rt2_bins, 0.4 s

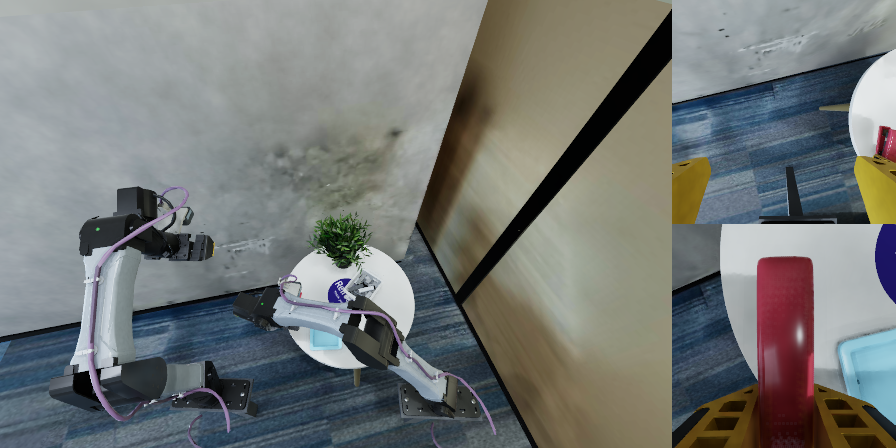R 211 113 57, 43 -7 -90, -16 -99 0, 26. L 279 352 302, 46 -1 -89, 1 -100 2, 93. Camera -110 -50 884, 64 3 -77, 3 -100 -2

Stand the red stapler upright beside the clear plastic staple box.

0 128 128 128 128 128 128 217 128 128 128 128 128 128 0
